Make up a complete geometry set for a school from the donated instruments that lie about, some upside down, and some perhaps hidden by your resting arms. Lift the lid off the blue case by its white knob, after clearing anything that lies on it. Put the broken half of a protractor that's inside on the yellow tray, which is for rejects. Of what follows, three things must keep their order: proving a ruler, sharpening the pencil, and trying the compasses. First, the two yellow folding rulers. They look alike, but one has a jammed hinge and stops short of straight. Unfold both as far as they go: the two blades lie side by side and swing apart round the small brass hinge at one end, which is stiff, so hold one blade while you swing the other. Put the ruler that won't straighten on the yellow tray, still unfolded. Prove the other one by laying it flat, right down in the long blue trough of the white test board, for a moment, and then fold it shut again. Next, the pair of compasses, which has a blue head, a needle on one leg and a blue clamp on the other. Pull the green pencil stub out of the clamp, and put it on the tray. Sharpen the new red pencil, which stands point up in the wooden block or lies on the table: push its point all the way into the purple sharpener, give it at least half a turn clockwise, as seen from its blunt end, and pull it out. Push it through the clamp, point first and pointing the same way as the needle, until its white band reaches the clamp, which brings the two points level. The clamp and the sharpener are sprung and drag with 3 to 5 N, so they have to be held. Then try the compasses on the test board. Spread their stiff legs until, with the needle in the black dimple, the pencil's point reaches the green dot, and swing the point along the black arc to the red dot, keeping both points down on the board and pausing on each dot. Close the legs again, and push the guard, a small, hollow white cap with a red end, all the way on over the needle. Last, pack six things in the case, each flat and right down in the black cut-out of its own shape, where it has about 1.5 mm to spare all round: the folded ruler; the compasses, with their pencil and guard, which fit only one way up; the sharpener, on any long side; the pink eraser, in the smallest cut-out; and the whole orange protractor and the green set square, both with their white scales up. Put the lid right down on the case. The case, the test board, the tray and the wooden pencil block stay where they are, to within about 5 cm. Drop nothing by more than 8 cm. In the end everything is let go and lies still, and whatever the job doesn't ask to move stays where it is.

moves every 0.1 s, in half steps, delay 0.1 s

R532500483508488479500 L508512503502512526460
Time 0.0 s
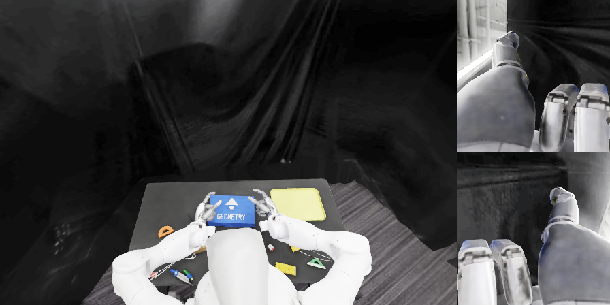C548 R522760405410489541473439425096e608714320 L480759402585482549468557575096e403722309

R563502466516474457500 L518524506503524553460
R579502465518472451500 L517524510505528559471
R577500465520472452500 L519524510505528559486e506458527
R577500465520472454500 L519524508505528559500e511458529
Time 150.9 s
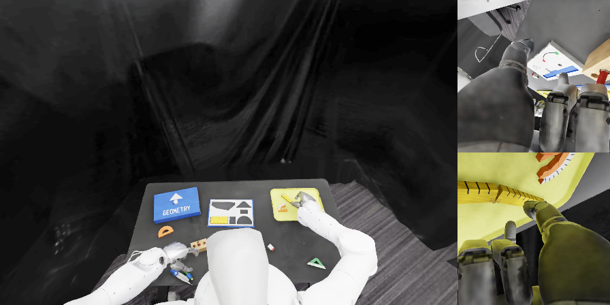C548 R589797419470589534424500435024e610712320 L448783332537592487530502595055e380695264

L464552455528540549500
L464554453528540549500
L480530472514522527500
L497506494
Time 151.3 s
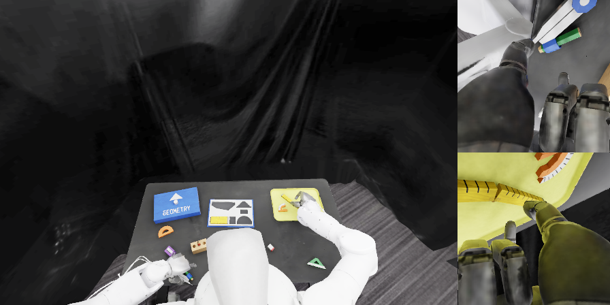C548 R589797419470589534424500434024e610711319 L440793322500600500556499583055e380693263

hold
hold
L500516496
L503532494498500498500
L502534496
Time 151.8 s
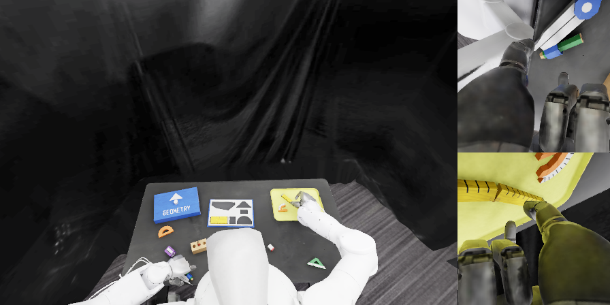C548 R590797419470589534424500434024e610711319 L440796322499600500557500582055e380694263

L502532498
L502524498
L502516498
L500510500
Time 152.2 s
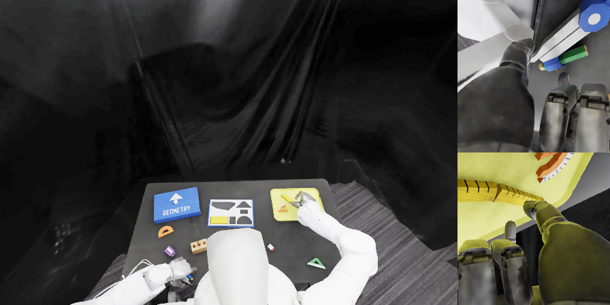C548 R590797419470589534424500434024e610711319 L440802321500600500557500582055e380699265

L500506500
hold
hold
hold
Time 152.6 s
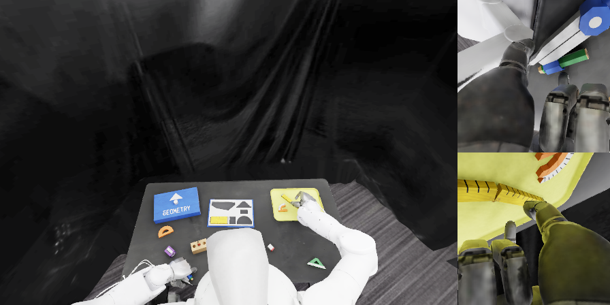C548 R590797419470589534424500434024e610711319 L440803321500600500557500582055e380700265

hold
L500502500500500500460
L500502500500500500460
L500500500500500500467
L500500500500500500467
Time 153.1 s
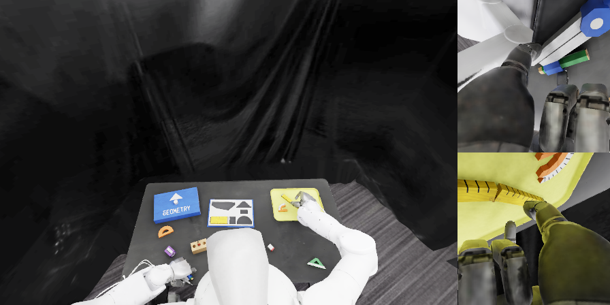C548 R590797419470589534424500434024e610711319 L440803321500600500557500582037e380700265

L500500500500500500467
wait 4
R475484486493496509500 L500486500
R450470473484490521500 L500470500
R446464473484490525500 L501438514502502502490
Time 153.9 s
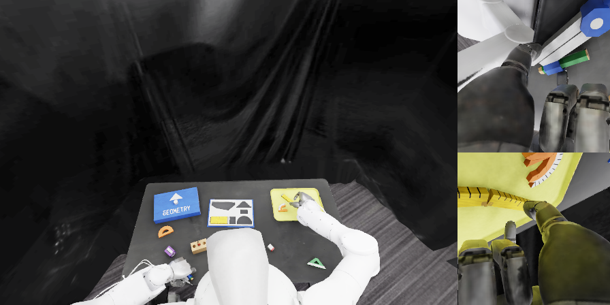C548 R585795417465589529426493433024e611710318 L441801321500600500557500582037e380698265

R444464475484490525500 L501414528504504504490
R444466475484490525500 L505404551509508507490
R444464473484490525500 L510402565511510509490
R444464473484490525500 L516402570511510509490
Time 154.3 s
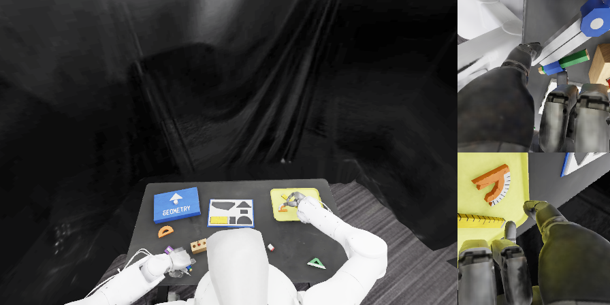C548 R573787410446583514435471430024e614706316 L442783329496600504561499580037e380692263

R444464473484490525500e502478502 L520402570511512509490
R444466473484488525500e499480506 L528404571511512507490
R444466475484488523500 L536406572513512507490
R442466473482490522500 L546414570515516507490
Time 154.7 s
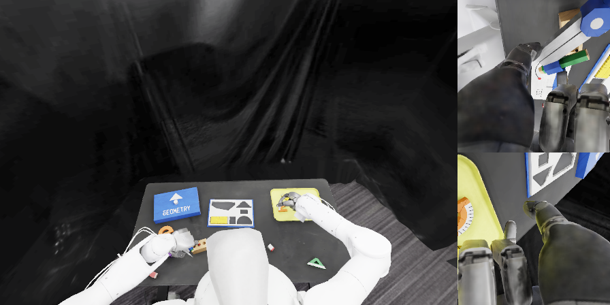C548 R561780404431573499449450430024e615702316 L446762345490599514567497574037e380696267

R442464473482490524500 L556418571516518505490
R444466473484490525500 L574434569516518503490
R442466473484490525500 L588448566518518502490
R442466473484488525500 L601470555518520500490e537514602
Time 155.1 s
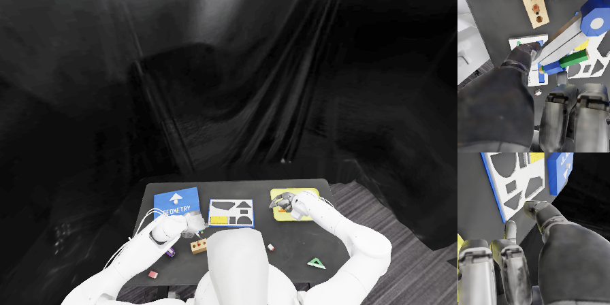C548 R548772398420558484465433435024e615701317 L460747360488596527576491564037e385708284

R442466473484488525500 L610490546516520499490e542496596
R442466473484490525500e488488517 L613506538516518497490
R442468471482490524500e486488519 L618522529516516495490
R442464473484488525500 L617534519515514493490
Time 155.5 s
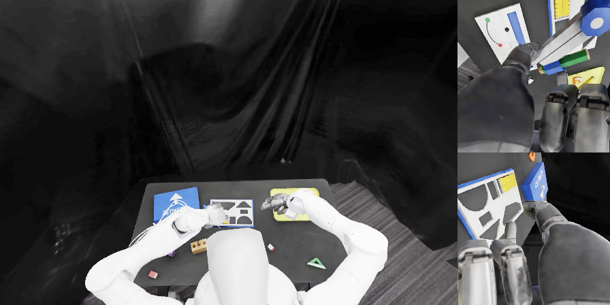C548 R536765392412539471484420442024e612701320 L483746369494592540584483551037e395711304

R444466473484490523500 L613540514513514493490
R444468473482490522500 L612544510505510510490e581482586
R442468471482488524500 L612544506498506524490e610478596
R467482485491494513500 L566522502497504514490
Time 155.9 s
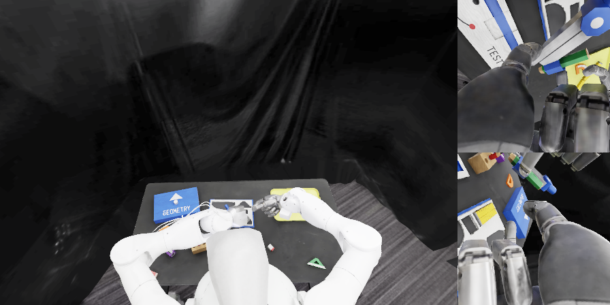C548 R523757385410518459504412453024e609701323 L508756372494589545589484544036e408710319

R492496497e495492506 L518502498
Re498490504
hold
hold
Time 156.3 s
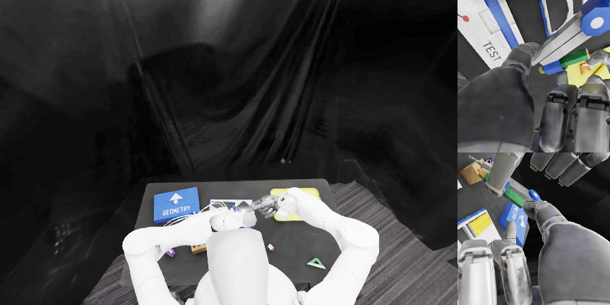C548 R521756384411514458507411455024e608701324 L513758372491589544590488543036e415709325

hold
hold
hold
R489500493
R477500488500502498500
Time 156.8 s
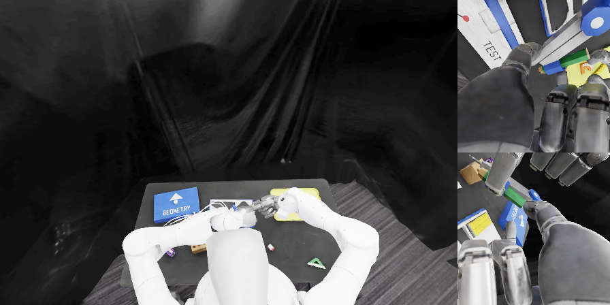C548 R520756384410514458507411455024e608701324 L513758372491589544590488543036e415709325

R473502488
R473506486
R479506488
R487504493e491486509
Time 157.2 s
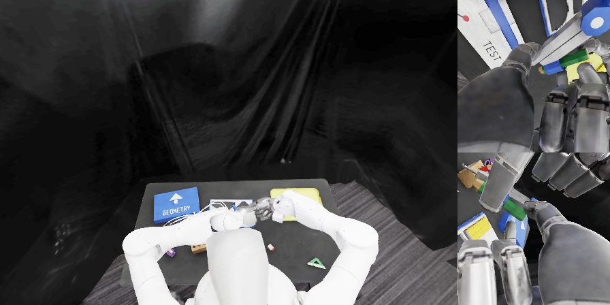C548 R515757381410514459506411455024e608701325 L513758372491589544590488543036e415709325

R490502495e493482509
R494498499
hold
hold
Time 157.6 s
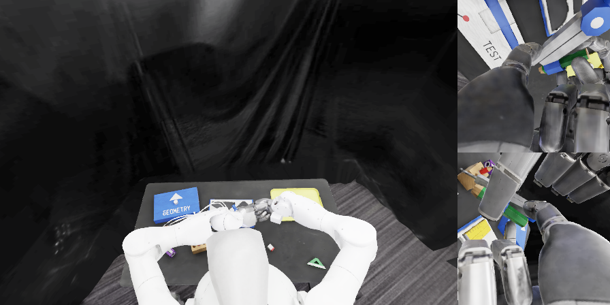C548 R513757380410514458506411455024e607699326 L513758372491589544590488543036e415709325

hold
hold
R500500500500500500474
R500500500500500500474
R500502500500500500494
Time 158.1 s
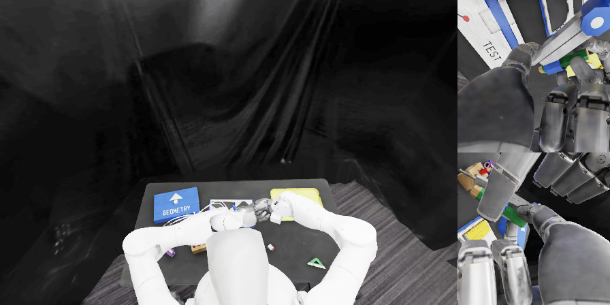C548 R513757380410514458507411455009e607699326 L513758372491589544590488543036e415709325

R500502500500500500494
R500500500500500500494
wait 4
R497496508
R497494516
R494492518
R495492516
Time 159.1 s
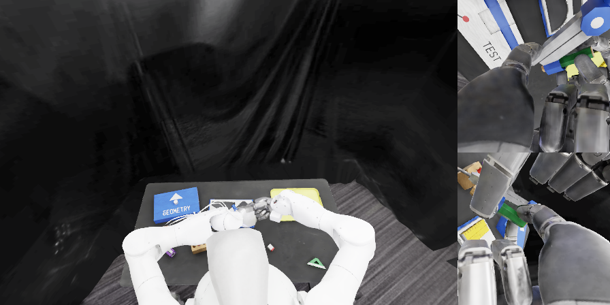C548 R512756382410514458507411456009e605699327 L513758373491589544589488543036e415709325

R497494512
R499494512e489484509
R497492512e489482511
R497492514
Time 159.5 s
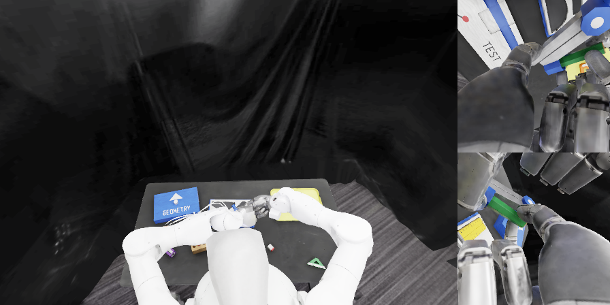C548 R511755384410514458507411456009e603698329 L513758373491589544590488543036e415709325

R497496508
R497496506
R499496508
R499496510
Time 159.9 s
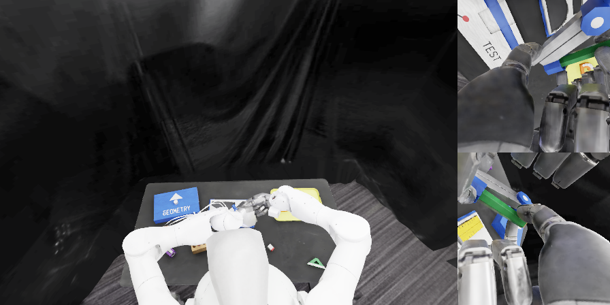C548 R511754386410514458507411455009e602696330 L513758372491589544590488543036e415709325

R497496508e489486509
R497496506e491484507
R498494504
R496494504
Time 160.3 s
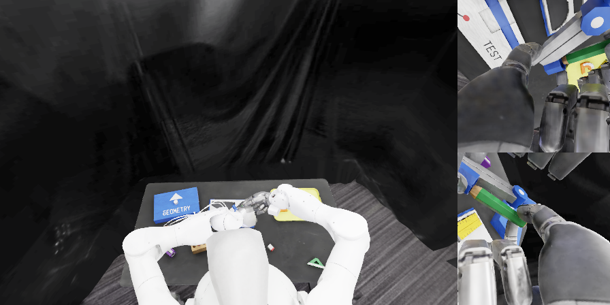C548 R511753388410515459506411455009e601695331 L513758372492589544590488542036e415709325

R496496504
R498494504
R498494504
R495494506
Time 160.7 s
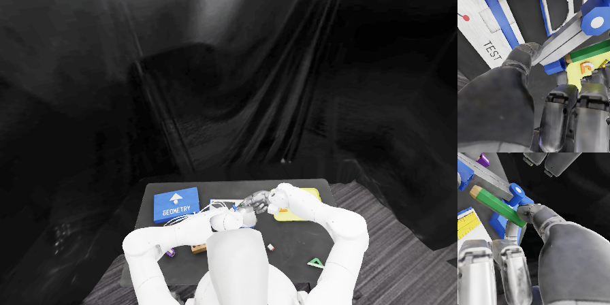C548 R510753389410515459506411455009e600694332 L513758372492589544590488542036e415709325

R495494506e489486507
R498494504e489484507
R498494504
R498496502
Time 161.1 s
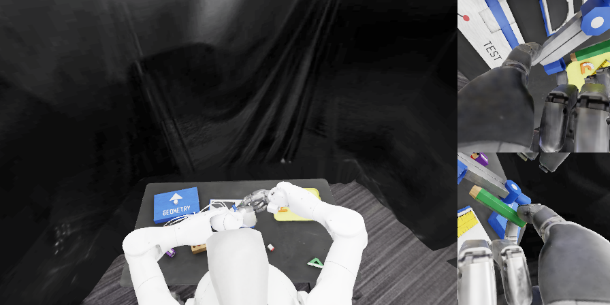C548 R510752390410515459506411455009e598693333 L513758372491589544590488543036e415709325

hold
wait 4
R545518512509498485494
R592538522519496468494
R608544528521498464494
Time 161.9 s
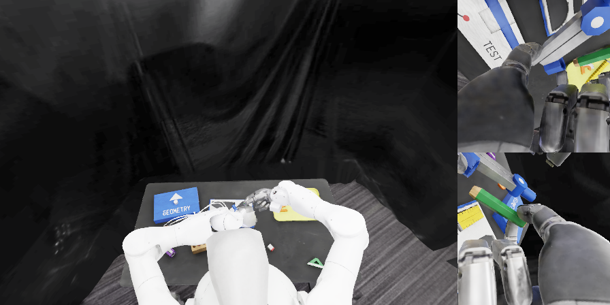C548 R516755392412524458500413451009e599692332 L513758372491589544590488543036e415709325

R606544528521498466494
R606544526521496466494
R604542525521496466494
R604542527521496466494
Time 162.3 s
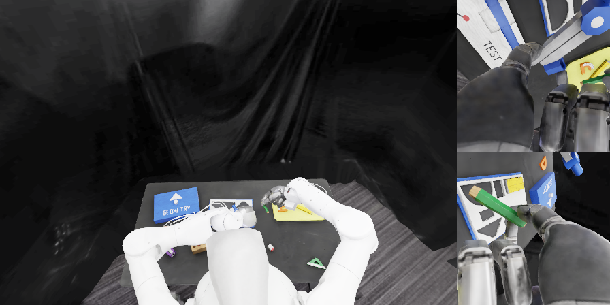C548 R540765398424553462479425437009e603689329 L513758372491589544590488543036e415709325

R606544528521496466494
R606544526523498466494
R604544525523498464494
R604542525521496464494
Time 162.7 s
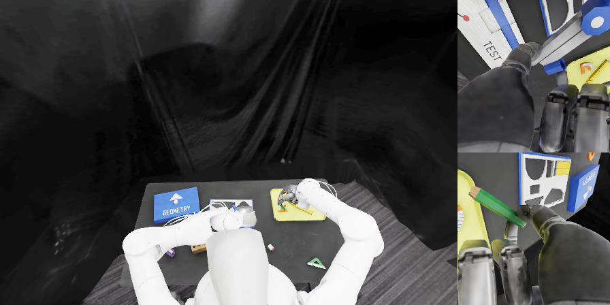C548 R563774404443577472463445425009e606688327 L513758372491589544590488543036e415709325

R604542525521496466494
R606544526521496466494
R604546525521496466494
R602546525521496466494
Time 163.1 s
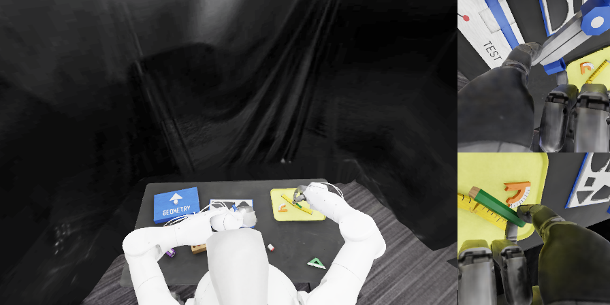C548 R586784410467593485454470416009e606690327 L513758372491589544590488543036e415709325

R604546523521496466494
R593544520519496470494
R579544517516498473494
R543550510509498485494
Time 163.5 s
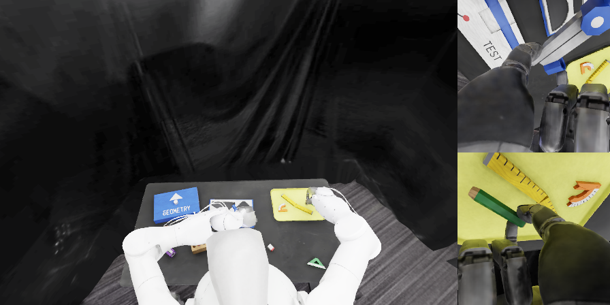C548 R608793415491600500452495413009e605696328 L513758372491589544590488543036e415709325

R512558503503498494494
R500534500
R498508498
hold
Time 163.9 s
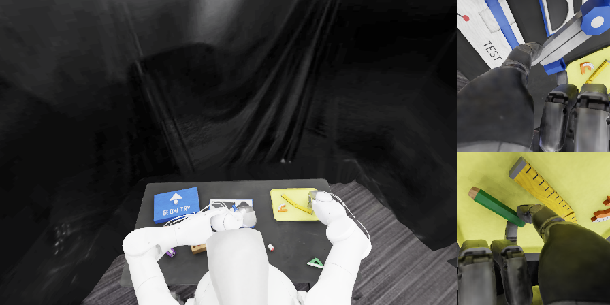C548 R612802416496600502452500412009e601704330 L513758372491589544590488543036e415709325

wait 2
R500504502
R500506502
R498508500
R500508500
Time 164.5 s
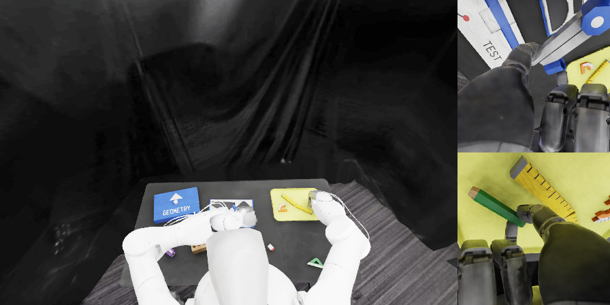C548 R612802416496600502452500412009e600704330 L513758372491589544590488543036e415709325

R500508500
R500506500
R498506500
R498508500
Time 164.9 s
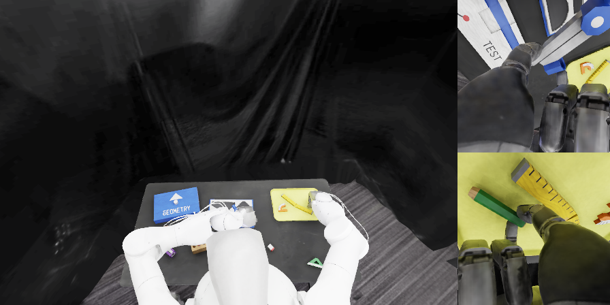C548 R612803416496600502452500412009e600706330 L513758372491589544590488543036e415709325

R500504500
hold
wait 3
R500502500500500500514
R500502500500500500513
